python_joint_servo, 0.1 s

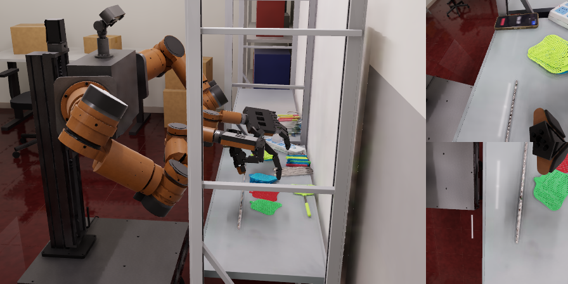R joints 148 -94 12 79 -28 -106 -102, 487 -158 143, -1 0 -100, -77 64 1, 112, tips -94 -58 161, -150 -178 145, -125 -198 142, -37 -90 43, -19 -109 35. L joints -133 -96 -39 64 -134 96 -60, 530 238 89, -19 23 -95, 58 81 8, 127, tips -94 54 163, -162 190 137, -137 212 133, -37 90 43, -19 109 34. Camera 508 -1777 851, -9 93 -34, 100 10 0
right.servo_j([2.580, -1.647, 0.215, 1.384, -0.483, -1.856, -1.773])
right.gripper.move(0.112)
right.move_thumb(-0.094, -0.058, 0.161)
right.move_index(-0.150, -0.178, 0.145)
right.move_middle(-0.125, -0.198, 0.142)
right.move_ring(-0.037, -0.090, 0.043)
right.move_little(-0.019, -0.109, 0.035)
left.servo_j([-2.316, -1.675, -0.684, 1.125, -2.340, 1.671, -1.047])
left.gripper.move(0.127)
left.move_thumb(-0.094, 0.054, 0.163)
left.move_index(-0.162, 0.190, 0.137)
left.move_middle(-0.137, 0.212, 0.133)
left.move_ring(-0.037, 0.090, 0.043)
left.move_little(-0.019, 0.109, 0.034)

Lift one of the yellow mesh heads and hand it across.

right.move_middle(-0.126, -0.199, 0.142)
left.servo_j([-2.332, -1.675, -0.775, 1.033, -2.317, 1.772, -1.152])
left.gripper.move(0.126)
left.move_thumb(-0.094, 0.055, 0.162)
